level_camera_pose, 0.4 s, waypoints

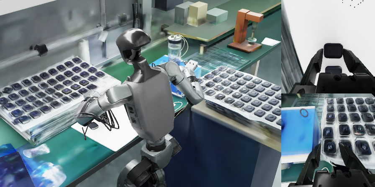R 283 966 1615, 51 63 58, 74 2 -67, 47. L -183 1065 1404, 32 93 21, 62 -4 -78, 49. Camera 1084, 0 54 84, 100 0 0
R571741654551563558574502433047 L454766601532593521562496422049

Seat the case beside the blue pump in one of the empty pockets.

R573740653554561558573500432046 L453766602529593522564498423035
